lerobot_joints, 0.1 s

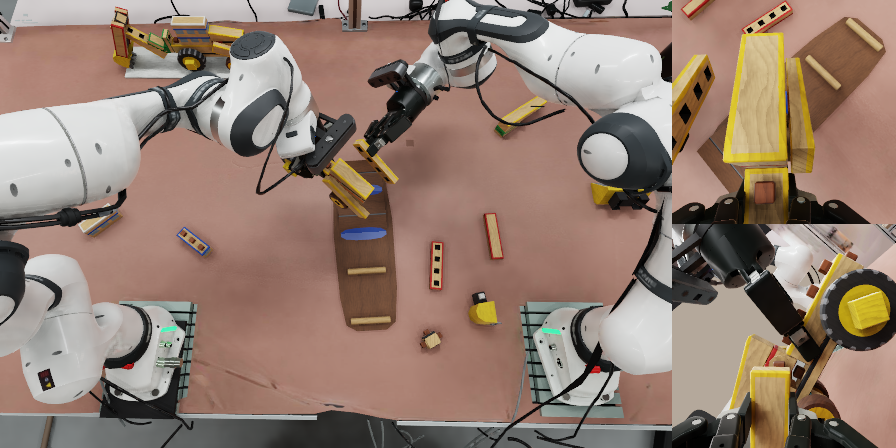R joints 17 45 14 -86 64 78 -79, 383 -22 265, -79 62 -5, 40 45 -80, 32. L joints -67 1 20 -125 -20 132 95, 348 72 251, -10 -26 -96, -78 62 -9, 32. Camera -49 27 1057, 31 3 -95, 0 -100 -3
{"right_j1.pos": 16.8, "right_j2.pos": 45.3, "right_j3.pos": 13.6, "right_j4.pos": -85.5, "right_j5.pos": 63.8, "right_j6.pos": 78.5, "right_j7.pos": -78.8, "right_grip.pos": 35, "left_j1.pos": -67.4, "left_j2.pos": 1.4, "left_j3.pos": 20.5, "left_j4.pos": -124.7, "left_j5.pos": -20.3, "left_j6.pos": 131.9, "left_j7.pos": 94.6, "left_grip.pos": 36}

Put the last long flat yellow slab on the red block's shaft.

{"right_j1.pos": 16.7, "right_j2.pos": 47.5, "right_j3.pos": 13.6, "right_j4.pos": -83.2, "right_j5.pos": 63.2, "right_j6.pos": 77.5, "right_j7.pos": -79.9, "right_grip.pos": 0, "left_j1.pos": -67.2, "left_j2.pos": 4.3, "left_j3.pos": 20.7, "left_j4.pos": -121.3, "left_j5.pos": -21.8, "left_j6.pos": 129.9, "left_j7.pos": 95.6, "left_grip.pos": 0}
